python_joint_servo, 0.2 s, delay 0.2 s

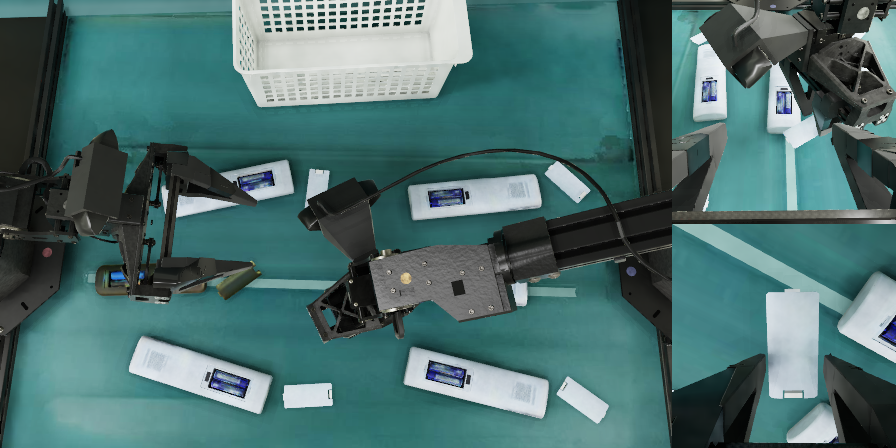R joints 10 20 5 -6 63 75, -56 -36 69, 8 5 -100, 46 -89 0, 27. L joints -1 -28 61 1 -17 -2, -12 104 216, -3 -96 -28, -100 3 2, 56. Camera -164 3 809, 26 0 -96, 1 -100 0
right.servo_j([0.180, 0.352, 0.092, -0.104, 1.093, 1.310])
right.gripper.move(0.027)
left.servo_j([-0.023, -0.480, 1.061, 0.019, -0.299, -0.040])
left.gripper.move(0.056)

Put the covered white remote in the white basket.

right.servo_j([0.158, 0.182, 0.333, -0.098, 0.932, 1.005])
right.gripper.move(0.021)
left.servo_j([-0.028, -0.258, 0.946, 0.017, -0.325, -0.032])
